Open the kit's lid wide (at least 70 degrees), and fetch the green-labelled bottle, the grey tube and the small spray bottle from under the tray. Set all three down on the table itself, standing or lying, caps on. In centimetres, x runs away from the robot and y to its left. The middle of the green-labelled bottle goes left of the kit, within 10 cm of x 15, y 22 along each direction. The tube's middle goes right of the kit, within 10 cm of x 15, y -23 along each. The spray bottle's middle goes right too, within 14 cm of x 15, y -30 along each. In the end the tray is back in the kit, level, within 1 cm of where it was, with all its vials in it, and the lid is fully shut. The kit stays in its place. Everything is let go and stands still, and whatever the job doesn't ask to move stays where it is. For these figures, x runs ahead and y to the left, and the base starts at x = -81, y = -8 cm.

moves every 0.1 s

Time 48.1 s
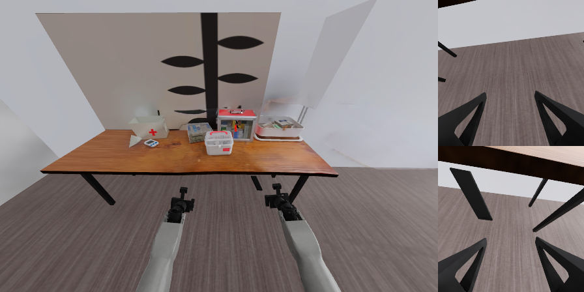C535 R584682365508558581599486500089e575657213 L441691363495563577599512497089e446657212 E500536

R500493500e500493500 L500493500e500493500 B500500499 E502500
R499487499e499486499 L502487499e500486499
R499481499e499480499 L502481499e501480499
R499479499e499478499 L501478499e500478499
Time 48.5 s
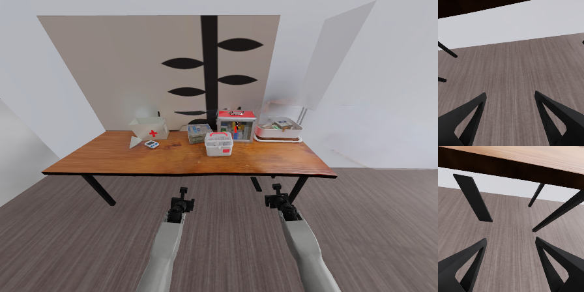C536 R587681366509558581599486500089e576656213 L444689364496563577599512496089e448656213 E500536

R500478499e499478499 L501478499e500478499
R500478499e499478499 L500478499e500478499
R500478500e500477500 L501478499e501477499
R500477500e500477500 L501478499e500477499
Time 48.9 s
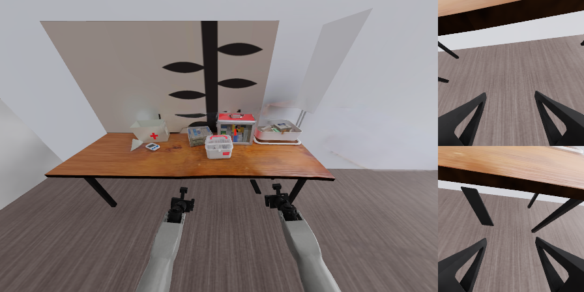C536 R588683364508558581599486500089e578658211 L445690361495563577599512496089e449657211 E500536

R500477500e500477500 L501478499e500477499
R500477500e500478500 L500478499e500478499
R500477500e500478500 L501478499e501478499
R500477500e500477500 L501478499e500477499
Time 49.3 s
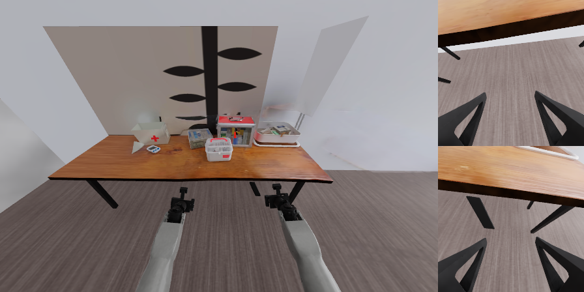C536 R591683364509558581599486500089e580658211 L448691362496563577599512496089e451658211 E500536

R500478499e499477499 L501478499e500477499
R500478499e500477499 L500477499e500477499
R500477500e500477500 L501478499e500478499
R500477500e500477500 L501478499e500478499
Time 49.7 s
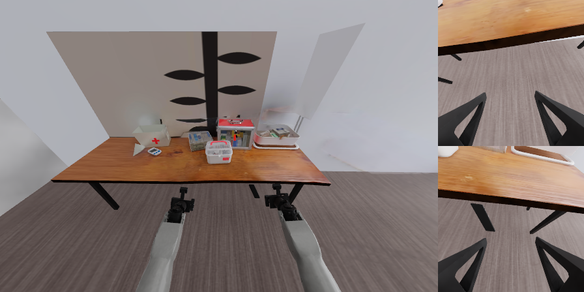C536 R586682366508558581599486500089e576656213 L443689364495563577599512496089e447656213 E500536

R500477500e499478500 L501478499e501478499
R500478500e500477500 L501478499e501477499
R500478500e500477500 L501478499e500477499
R500477499e500477499 L501478499e500477499
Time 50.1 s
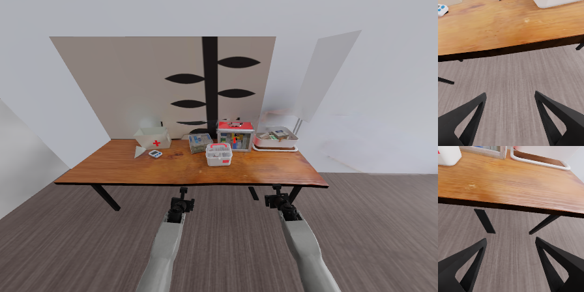C536 R583680368509558581599486499089e571655216 L440688367496563577599512495089e443655217 E500536

R499477499e500478499 L501478499e500478499
R500477500e500478500 L501478499e500478499
R500477500e500477500 L501478499e500477499
R500477500e500477500 L501478499e500477499
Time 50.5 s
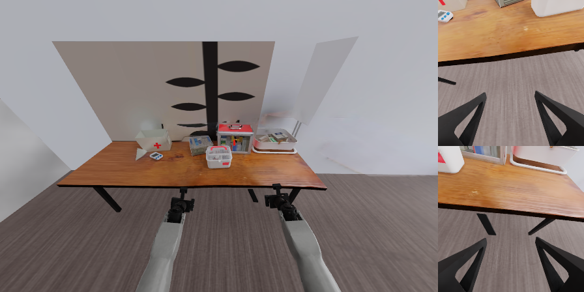C536 R584682366508558581599486501089e576657214 L442690363495563577599512497089e447657212 E500536

R500478500e500477500 L501477499e500477499
R500477500e500477500 L501478499e501477499
R500477500e499477500 L501478499e501477499
R500477500e500478500 L500478499e500478499
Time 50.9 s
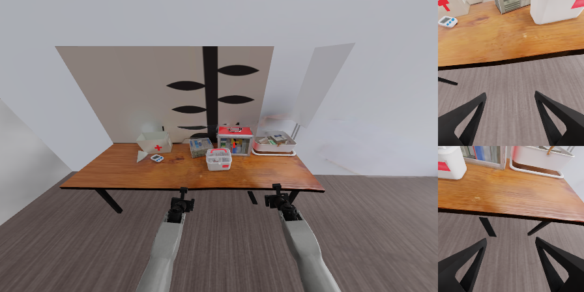C536 R589683367507558581599486501089e581658215 L446691363494563577599512497089e452658213 E500536

R500478500e500478500 L500478499e500478499
R500478499e500478499 L500478499e500478499
R500478499e500477499 L500478499e500477499
R500478500e500477500 L501478499e500477499
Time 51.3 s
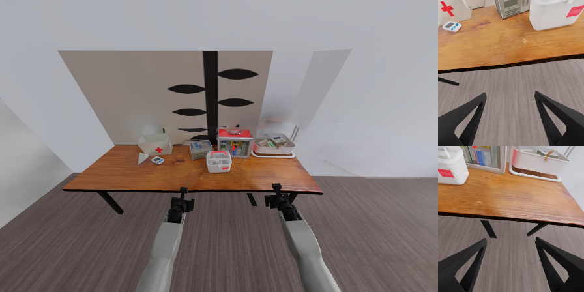C536 R586682366508558581599486501089e577657214 L443690363495563577599512497089e448657212 E500536

R500477500e500477500 L501479499e500477499
R500477500e499477500 L500479499e500477499
R500477500e500477500 L500478499e500477499
R500477500e500478500 L500478499e500478499
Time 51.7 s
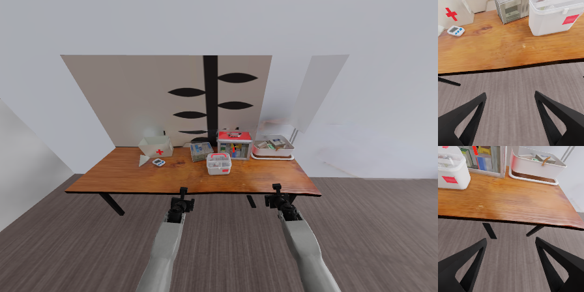C535 R589685367508558581599486500089e580660214 L446693364495563577599512496089e451660213 E500536

R500478499e500478500 L501478499e501478499
R500478499e500478499 L501478499e501478499
R500478500e500477500 L500478499e500477499
R500477500e500477500 L500479499e500477499
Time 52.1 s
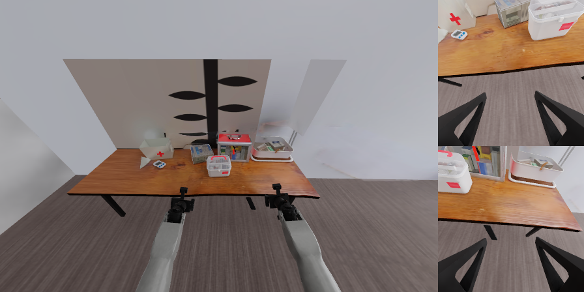C535 R587685368508558581599486501089e578660216 L444693365495563577599512497089e450660214 E500536

R500477500e499477500 L501479499e500477499
R500477499e499477500 L501478499e500477499
R500478500e500477500 L500478499e500477499
R500478500e500477500 L500478499e500477499
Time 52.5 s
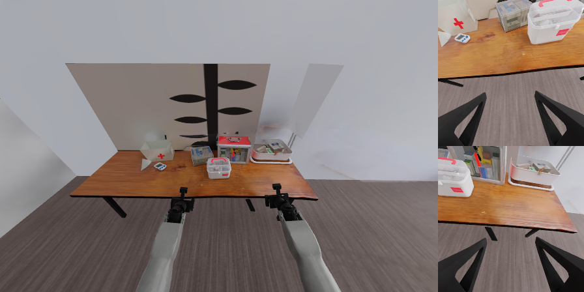C536 R589682366508558581599486500089e579657214 L446690364495563577599512496089e450657213 E500536

R500477500e500478500 L500478499e500478499
R500477500e500478500 L500478499e500478499
R500478500e500478500 L500479499e500478499
R500478499e500477499 L501479499e500477499
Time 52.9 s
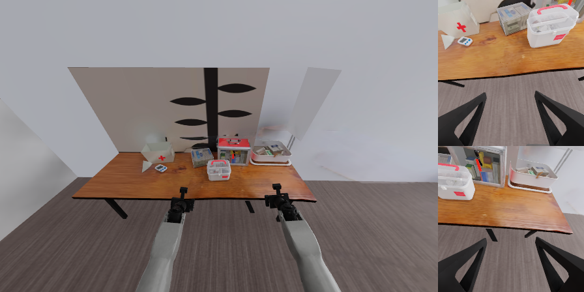C535 R587680368509558581599486500089e577656215 L445688366496563577599512496089e448656215 E500536

R500481499e500480499 L501481499e500480499
R500487500e500487500 L500488500e500487500
R500494500e500493500 L500494500e500493500
Re499495500 Le501495500
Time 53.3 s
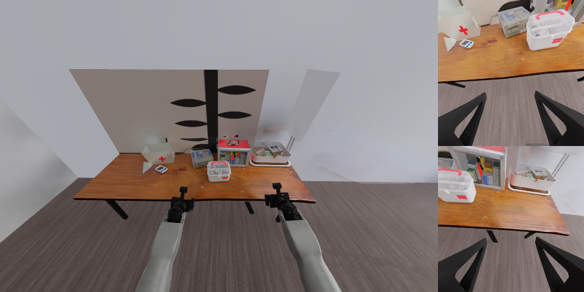C535 R588679366507557582599486501089e580656213 L445688362494563577599512498089e451656211 E500536

Re499495499 Le501495499
Re500495500 Le501495499
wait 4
R496500499499498499500 L503500497500502502500
R492500499497496498500 L506500495500503504500
R480501499494490496500 L515502489501507508500
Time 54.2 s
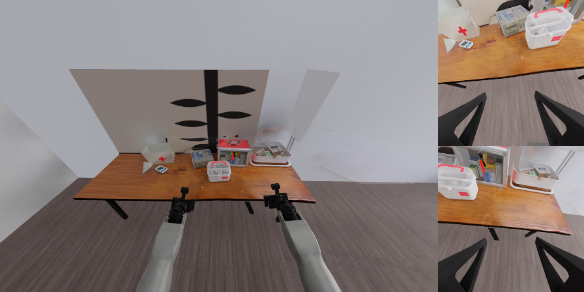C535 R584681365504561579599485506089e582655214 L447688361495563577599515495089e450656210 E500536

R475502498491486493500 L519503485502510512500
R469500499489482491490 L524505479502513516500
R469499500489481490490 L524506476501514518500
R467498501489480489489 L527504476502515519500
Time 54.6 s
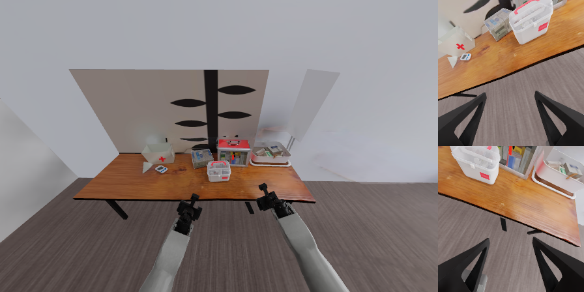C535 R569684363492573568592478534078e592654219 L458690353495560580591536478089e441654203 E500536

R468498501488480489495 L527503476502516519500
R468499502488479489491 L528504476502516519500
R459502500486479489494e449505525 L527504476502516519500
R437509492481474491491e464500533 L527503477502516519500
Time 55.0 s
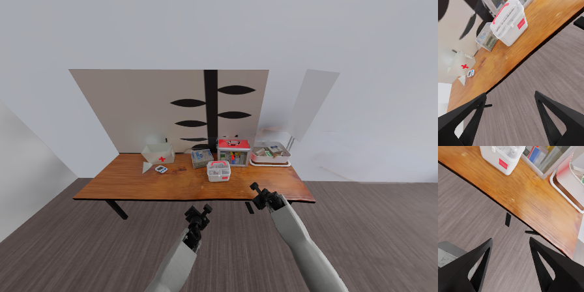C535 R560685362488583555578473557066e591653228 L471693344498557582571559461089e431651200 E500536

R437506494481473489495e480494543 L527503477502516520500
R444502498482473487491e496488552 L526503478502516520500e481492500
R451499501484474487494e504483556 L527501480503516519500e485493502
R459498504486475487491e503481556 L528501480503515518500
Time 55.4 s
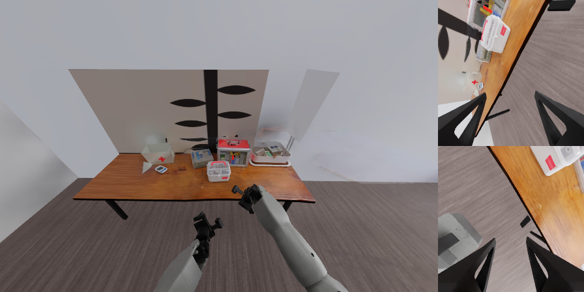C535 R538689358486595529550482584055e586650243 L483695334501555584541576450089e423648200 E500536

R463498504487477488495e496480553 L532502478502516518500
R463499504487478489491 L527502480502515519500
R461499504487478490494 L524499485503514518500e492496510
R467497505490482491493 L520498490503512515500e500499504
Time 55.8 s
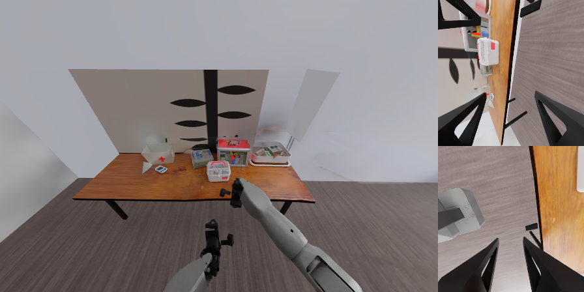C535 R524691356495600507521494598044e584643260 L494697325504554584509584446089e417646204 E500536

R471495506492485493500e474485531 L518499490503509511500
R481495505495491496500e479491518 L517501489501507507500
R486497503497494498500 L510500494500505505500
R494499500498497499500 L502497501e508502493
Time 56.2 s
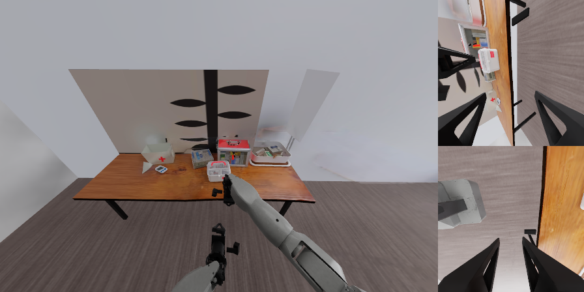C535 R515690357499600500508500600041e577640268 L501698321507554584496584446089e418646205 E500536

L496496505e508502491
hold
R501498501 L508504492
L504501496
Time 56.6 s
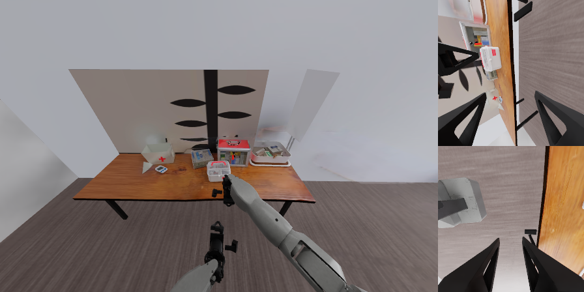C535 R516690357500600500508500600041e576640268 L499698322506553585495585447089e419647203 E500536

L502499499
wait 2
B505499500
B510499501
B515498502
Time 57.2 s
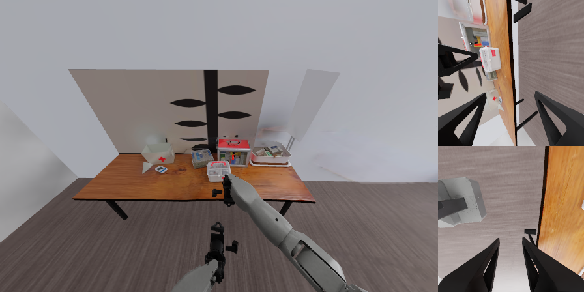C535 R516690358500600500508500600041e576640269 L500698323507553584495585447089e419647203 E500536

B518498503
B519498503
B520497503
B520497503
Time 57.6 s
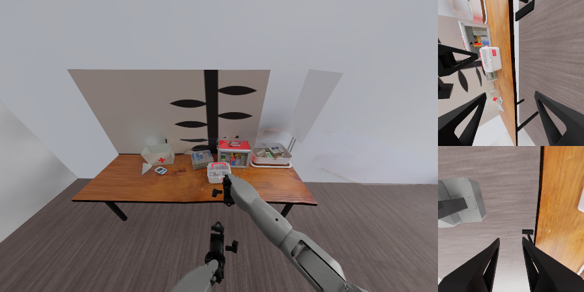C535 R516689362500600500509500600041e575638272 L499697327508553584495585447089e417646208 E500536

B520497503
B520497503
B519497503
B519497503
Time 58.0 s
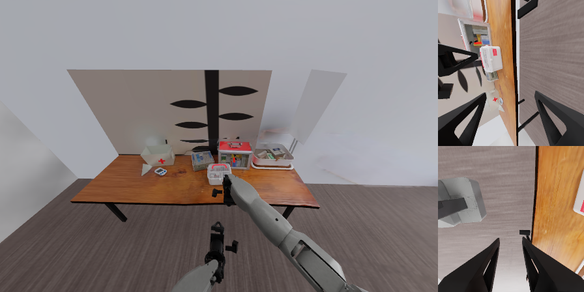C536 R514690360500600500508500600041e574639270 L498697324507553584495585447089e416647206 E500536

B519497503
B519497503
B520497503
B520496503
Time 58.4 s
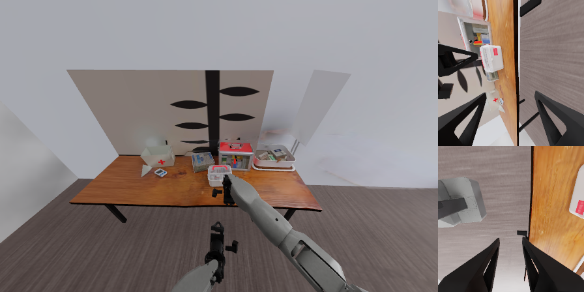C536 R511692356500600500509500600041e570641265 L494699321508553584494585447089e412648203 E500536

B520496503
B520496503
B519497503
B519497503
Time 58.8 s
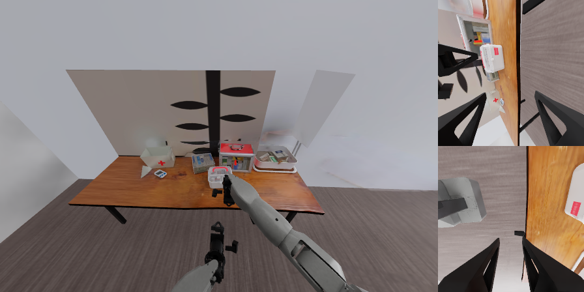C536 R517694360500600500508500600041e578643270 L501701324507553584495585447089e420650205 E500536

B519497503
B519497503
B520497503
B520497503
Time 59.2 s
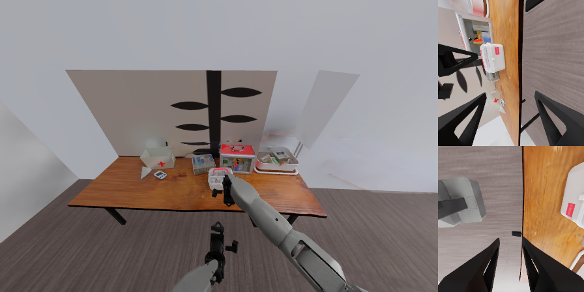C535 R519692355500600500509500600041e578641265 L502699320508553584495585447089e420648202 E500536

B520497503
B520497503
B520497503
B519497503
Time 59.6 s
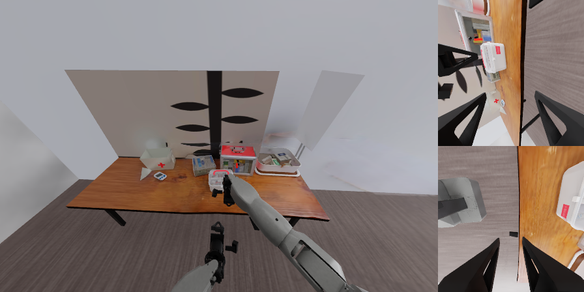C536 R515692357500600500509500600041e575641267 L499699322508553584494585447089e416649204 E500536

B519497503
B519497503
B519497503
B520496503
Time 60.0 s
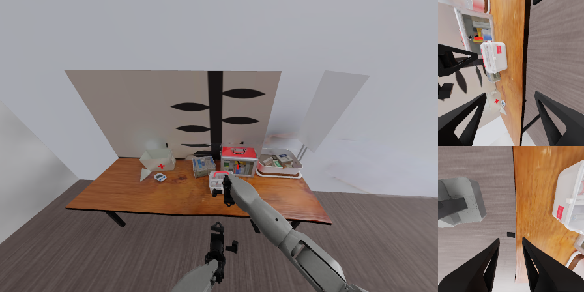C535 R515692359500600500508500600041e575641269 L499699324507553584495585447089e418648205 E500536

B520496503
B520496503
B520497503
B519497503
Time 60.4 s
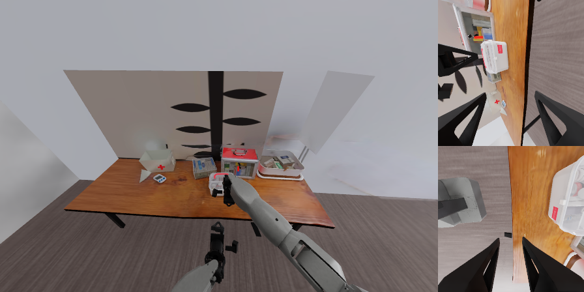C535 R515689360500600500510500600041e573638270 L498697325508553584494585447089e415646208 E500536

B519497503
B519497503
B519497503
B520497503
